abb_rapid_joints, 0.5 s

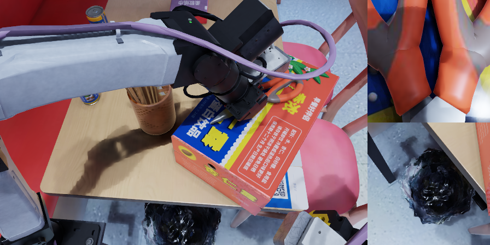R joints 124 55 52 -69 38 61, -15 -105 198, 38 55 -75, 83 -56 1, 94. L joints -56 106 87 -39 -1 -4, 268 -76 156, 31 -43 -85, -79 -61 2, 27. Camera -39 6 581, 50 8 -86, 8 -100 -5
T_ROB_R: MoveAbsJ [123.6,54.9,51.9,-68.9,37.9,61.2], vmax, fine, tool0;
T_ROB_R: g_MoveTo 93.7;
T_ROB_L: MoveAbsJ [-55.8,105.8,86.6,-38.6,-0.9,-3.5], vmax, fine, tool0;
T_ROB_L: g_MoveTo 26.9;

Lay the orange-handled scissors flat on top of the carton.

T_ROB_L: MoveAbsJ [-58.2,104.8,82.6,-33.4,-4.3,-5.5], vmax, fine, tool0;
T_ROB_L: g_MoveTo 0.0;
